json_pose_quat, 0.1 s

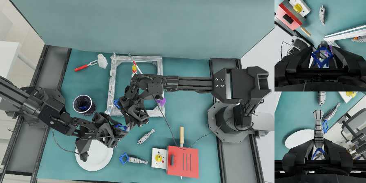R -76 12 153, -57 6 -82, -65 -64 41, 19. L -100 46 174, 10 -66 -75, 65 61 -45, 45. Camera -175 -21 802, 36 2 -93, 7 -100 1
{"right": {"position": [-0.076, 0.012, 0.153], "rotation": [0.101, 0.859, -0.414, -0.284], "gripper": 0.019}, "left": {"position": [-0.100, 0.046, 0.174], "rotation": [0.165, 0.310, 0.882, -0.315], "gripper": 0.045}}

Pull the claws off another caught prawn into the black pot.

{"right": {"position": [-0.071, 0.000, 0.131], "rotation": [0.129, 0.863, -0.416, -0.255], "gripper": 0.005}, "left": {"position": [-0.109, 0.048, 0.180], "rotation": [0.166, 0.315, 0.882, -0.309], "gripper": 0.034}}
